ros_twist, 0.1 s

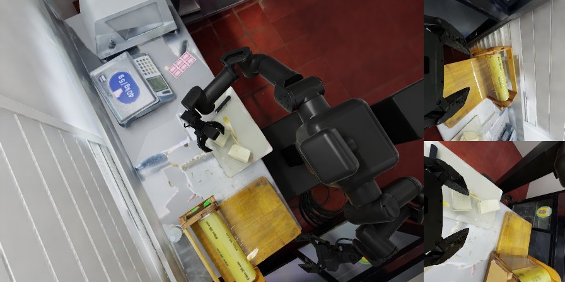R 302 -255 149, -32 52 -79, 89 46 -5, 95. L 259 333 253, 77 -23 -60, -26 -96 3, 95. Camera 431 -94 1454, -8 -14 -99, -89 46 0

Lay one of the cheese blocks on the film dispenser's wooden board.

right_twist: {linear: {x: -0.106, y: 0.145, z: -0.119}, angular: {x: 0.27, y: -0.02, z: 0.49}}
right_gripper: {position: 0.095}
left_twist: {linear: {x: 0.000, y: 0.000, z: 0.000}, angular: {x: 0.00, y: 0.00, z: 0.00}}
left_gripper: {position: 0.095}
